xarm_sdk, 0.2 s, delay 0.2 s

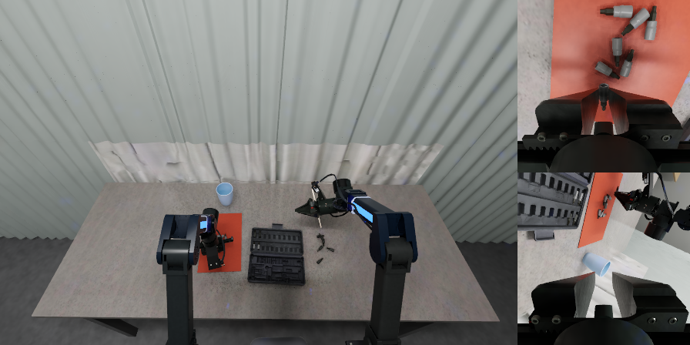R 456 -109 213, 16 87 -46, -30 49 82, 21. L 378 236 40, 1 -2 -100, 20 -98 2, 11. Camera -56 67 1016, 67 -2 -74, -3 -100 0
right.set_servo_cartesian([456.5, -108.6, 213.4, 119.4, 19.9, -179.8])
right.set_gripper_position(215)
left.set_servo_cartesian([377.5, 236.1, 40.0, 179.0, -0.2, 11.6])
left.set_gripper_position(112)

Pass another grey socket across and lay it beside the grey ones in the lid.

right.set_servo_cartesian([456.4, -108.5, 213.4, 119.5, 19.9, -179.8])
right.set_gripper_position(221)
left.set_servo_cartesian([394.0, 194.3, 96.6, 166.7, 11.6, 51.4])
left.set_gripper_position(0)
